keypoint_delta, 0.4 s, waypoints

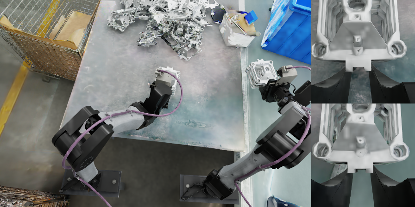R 487 800 419, -12 48 87, 99 0 14, 27. L 36 810 391, 27 54 80, 95 -2 -31, 27. Camera 875, 1 92 39, 100 -1 0

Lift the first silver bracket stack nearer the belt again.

R543521501575508505521508488 L556511502450496520500493499
